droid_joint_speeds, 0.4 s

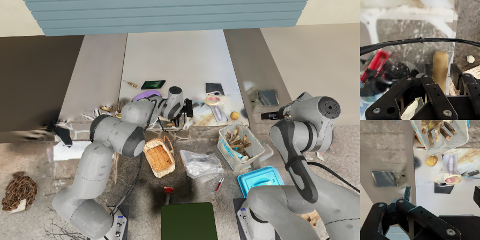R joints -3 -63 -7 -160 -2 125 -5, 349 -437 396, 48 2 -88, 0 100 2, 87. L joints -35 43 1 -94 -1 137 -122, 570 4 19, -1 0 -100, -100 0 1, 33. Camera -138 12 1178, 54 -2 -84, -5 -100 -1

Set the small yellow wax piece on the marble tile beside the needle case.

[0.00, 0.00, 0.00, 0.00, 0.00, 0.00, 0.00, 0.00, 0.01, -0.16, 0.00, -0.05, 0.00, -0.11, 0.01, 0.62]
